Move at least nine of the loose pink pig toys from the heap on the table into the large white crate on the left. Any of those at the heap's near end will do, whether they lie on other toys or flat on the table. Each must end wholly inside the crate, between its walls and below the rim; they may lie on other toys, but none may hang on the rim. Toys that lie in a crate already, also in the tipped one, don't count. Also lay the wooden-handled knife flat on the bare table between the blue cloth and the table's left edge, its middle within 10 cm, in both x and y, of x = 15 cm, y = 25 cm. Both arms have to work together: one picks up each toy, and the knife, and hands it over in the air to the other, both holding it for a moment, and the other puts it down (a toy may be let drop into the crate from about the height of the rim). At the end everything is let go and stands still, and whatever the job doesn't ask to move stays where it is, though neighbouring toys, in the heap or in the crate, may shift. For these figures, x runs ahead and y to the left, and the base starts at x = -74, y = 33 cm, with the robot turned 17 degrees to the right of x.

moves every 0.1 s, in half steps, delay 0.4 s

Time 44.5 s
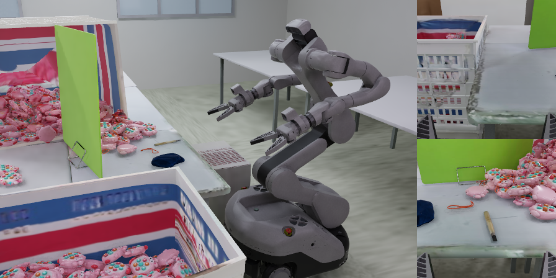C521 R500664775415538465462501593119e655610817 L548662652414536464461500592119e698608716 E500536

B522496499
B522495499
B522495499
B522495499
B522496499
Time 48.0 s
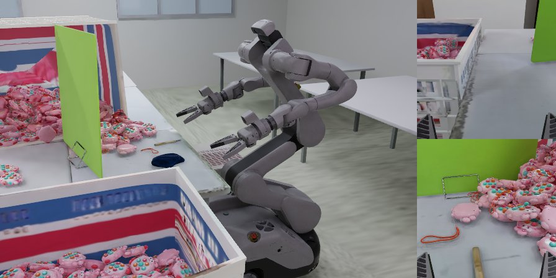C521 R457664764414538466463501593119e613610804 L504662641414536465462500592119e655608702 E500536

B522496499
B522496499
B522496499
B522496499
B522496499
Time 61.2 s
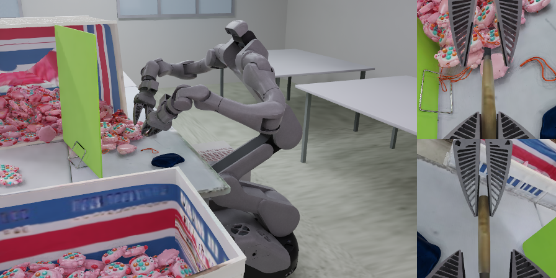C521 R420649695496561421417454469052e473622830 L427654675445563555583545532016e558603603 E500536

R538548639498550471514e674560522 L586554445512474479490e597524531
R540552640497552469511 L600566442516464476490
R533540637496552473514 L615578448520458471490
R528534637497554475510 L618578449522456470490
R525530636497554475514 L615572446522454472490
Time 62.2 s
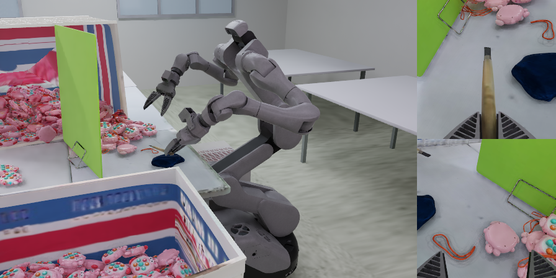C521 R426651756456563436411479541094e532632835 L460669644438570535561516577016e596610620 E500536

R521520617495548481512e536486490 L529560481505486493490
R518518608498542482508 L514556491503492497490
R514514576498530489507 L503540497
R507508548497520492500 L501530496
R504504523497510497500e509484510 L500518496
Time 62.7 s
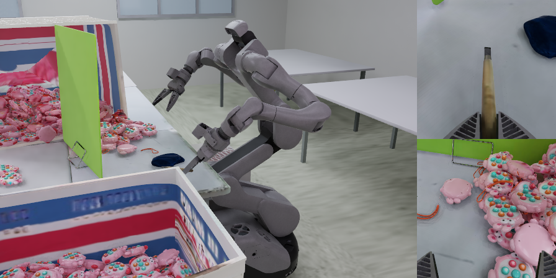C521 R432655789443570457436495577114e548631829 L476684635441576527542500591016e607612630 E500536

R500502511e514474514 L501512498
R500502506 L501506498499500502529
R500500504 L501502498499500502529
L501500498500500500524
L499500497500500500505
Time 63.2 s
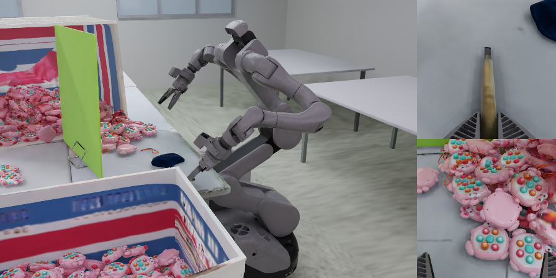C521 R434657800441573465449500586119e551630829 L477691635441576527541499591016e608614632 E500536

hold
hold
hold
hold
hold
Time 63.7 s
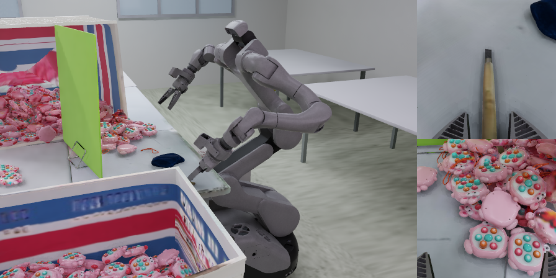C521 R434657800441573465449500586119e550628830 L477691635440575527541499591044e608613632 E500536

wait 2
R482504495501500498500 L503490499
R467506491499500497500 L505482498
R435514479496500494500 L515460499
R408518473495500492500e383480564 L524440499
R390522473497498492500 L522424509503500497500
R384526473497498492500 L515416517508498497500
R400536470497498492494e395482522 L488416536515498495509
R417546477498498493494e427476517 L466422555520498493509
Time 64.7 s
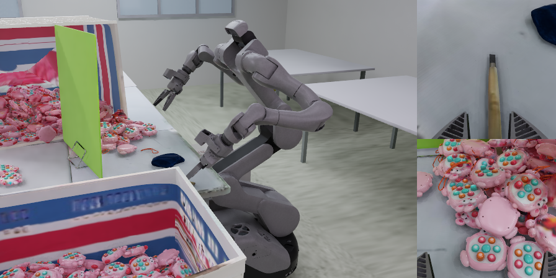C521 R422660797444574463450505586119e536629836 L478683632440575527541501591044e608612631 E500536

R444556478499500497490 L438430571523496490514e401510419
R464560482498500499494 L419438582528494489510e394458403
R476554489e502482511 L410442583528494487514e386422400
R482542491e501476515 L400436598534492483510e377384403
R492542493 L388426611540490479515e364346409
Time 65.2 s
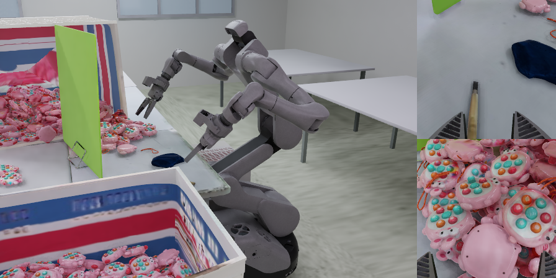C521 R400674789450576460449511585108e514625843 L473663646443573539538481591058e599609623 E500536

R494534493 L375416619545486477511e351312421
R492522499 L375418606542482475512e351304442
R494514500 L378428582537478476508e358344458
R498510499502500501460e498488506 L398444538522478483507e392410473
R502508501503500499460e497486507 L411444513514482492500e422478479
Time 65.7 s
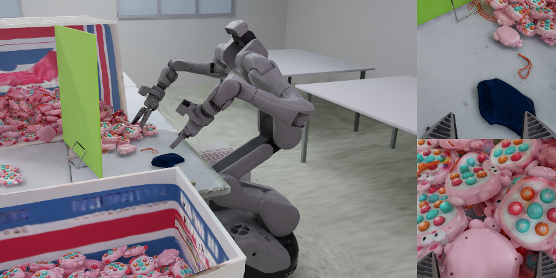C521 R396683787450576459449512585107e514623844 L458652670450565557537457582080e579596609 E500536

R506510502501500496460 L434448498507488498500e454498487
R506508502501500496460 L456452496502494505500e477502493
R507508503501500498460 L480470497500498506500
R507508503 L499496504
R507508503 L502502505
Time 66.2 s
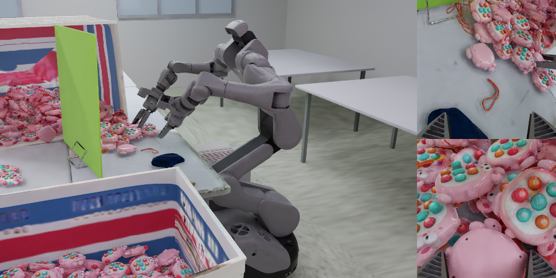C521 R395684787448576460450511586088e514622844 L444647680453562562523440577087e562582602 E500536

R507508503 L502500505
R506508502 L502500505
R506508502
R506508502
R507502503
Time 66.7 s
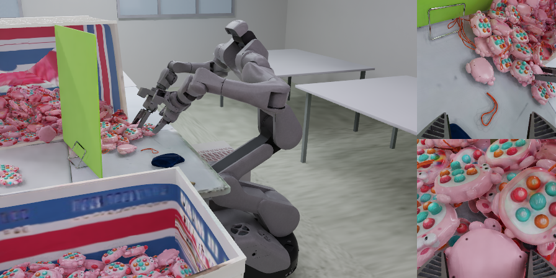C521 R395683788448576460450511586088e514622845 L441643679451561562524441577087e560582602 E500536

R509496504
R510488502
R511482498
R511484500
R511488500e498482510
R509496499e499482508
R505502498
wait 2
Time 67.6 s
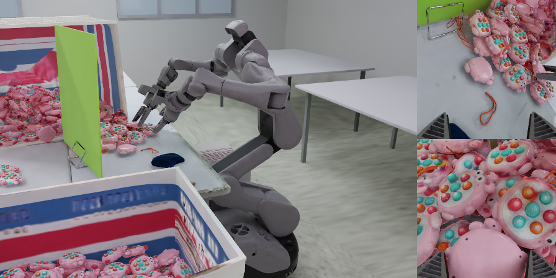C521 R396679788449576460450512586087e514621845 L441643679451561562524441577087e560582602 E500536

R501492498
R503484499
R511464500499498502490 Le496536499
R518448498496498505490 Le494548498
R529438475490498509490e541492505 L501502503
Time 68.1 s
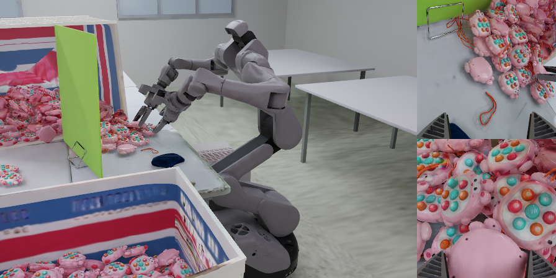C521 R396678788449576460450512586087e515619846 L441643679451561562524441577087e560584601 E500536

R535432453487498512490e551498500
R535444421487490517490 L498498495e494538500
R534456400487480518490 L498500495e493546502
R532472382487468518490 L503502503
R528482376487462518490
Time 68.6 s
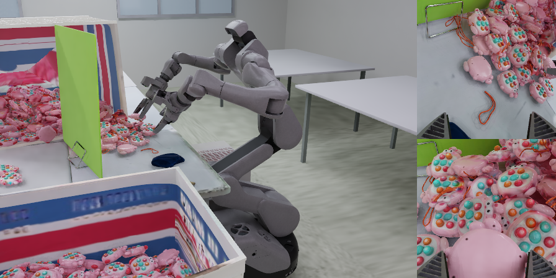C521 R401662781443568453447513584087e520619846 L441643680451561562524441577087e559588601 E500536

R528486371488456521490 L492494505503500499500
R528486371490454522490 L484492515505500498500
R523484374490454522490 L465478529509498499500e456530496
R521482373490454522490 L452470542513496499500e445536498
R520480375490456522490 L442472555515498499500
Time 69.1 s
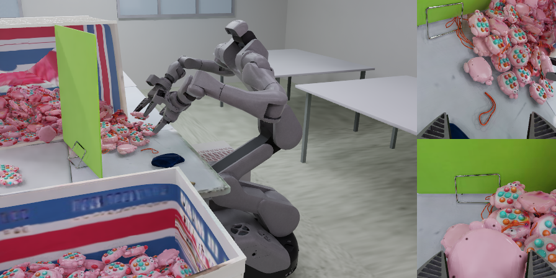C521 R408657753450553432424511564087e522621845 L441643680452561563523440576087e557593601 E500536

R519478379489456524490 L438478560513498499500
R519470394492466521490 L445492560509498499500
R517462410495474518490 L451506554
R520462431498484510490 L462516543
R517460449498494506490e473510487 L469516537
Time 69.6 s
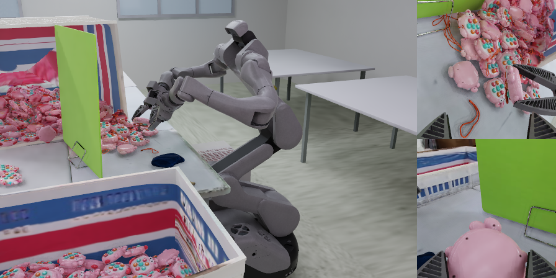C521 R417654717476538410403501526087e508621844 L431642693453556569518430569087e544600602 E500536

R522476466e490518488 L477512526501500503473
R512484479 L483508517501500503473
R505494491 L490504509499500502460
R503502497 L496502505500500500460
R500504500 L497500501498500499460
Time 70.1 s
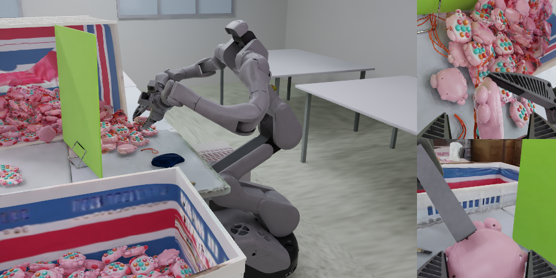C521 R422647703483534408401495516087e497620842 L424645702453554569519429568072e535607604 E500536

R502504501 L500496504500500500467
R500504500 L500496504500500500467
R500504500 L499496504499502502467
L499496504
R502504501 L500496504
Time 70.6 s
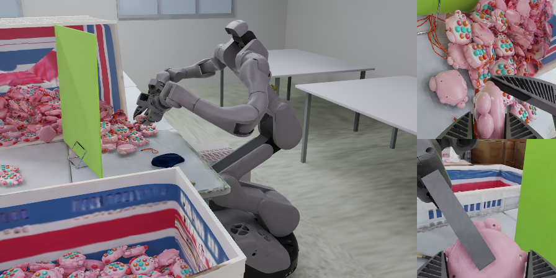C521 R422645702483534408402495516087e496621842 L423646703452555569518429568034e533608605 E500536

R504504500 L502498505
R504504500 L503498503
R503504499 L503498503
R504504500 L503496503
R504504500 L502496505
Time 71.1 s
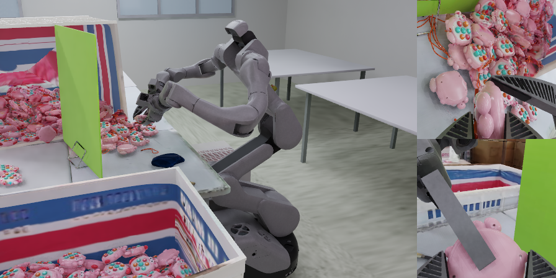C521 R422645702482534408402494517087e497621842 L422646702452555569518430569034e533608605 E500536

R504504501 L502496505
R504500512501500498534 L502498505
R506496524503500499534 L502496505
R500498549503506497530 L508492490
R495504569507510494507 L516484480
R483520590511518489500 L524478454498496499490
R471526603513524488500 L532476433496494500490
R461534607516530485500 L534484406491490501490
R454538609517534483500 L537492388489486500490
